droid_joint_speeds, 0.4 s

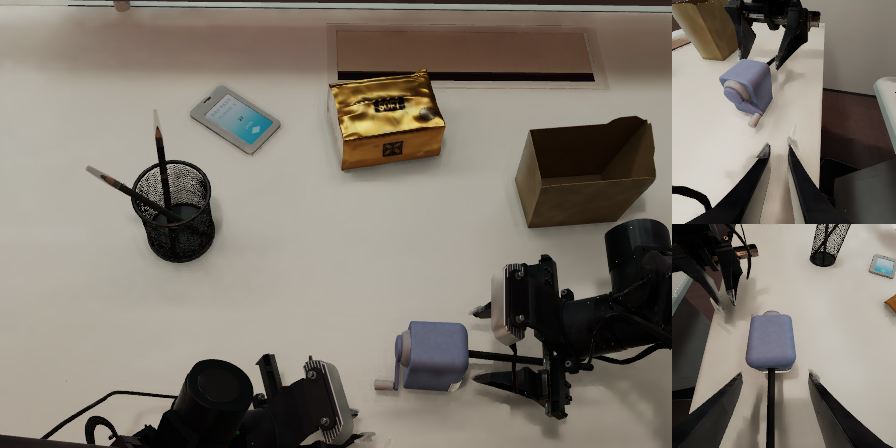R joints 0 109 70 -47 -51 -86, 347 -168 69, 2 77 -63, 100 -4 -1, 69. L joints -42 100 32 38 24 16, 254 -26 46, 29 -84 -46, -95 -33 1, 20. Camera 27 4 866, 50 0 -87, 5 -100 3

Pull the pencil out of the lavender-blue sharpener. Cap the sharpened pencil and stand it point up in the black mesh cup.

[-0.11, 0.04, 0.04, -0.14, -0.08, -0.17, 0.43, -0.21, -0.03, -0.20, 0.27, -0.36, -0.19, 0.66]
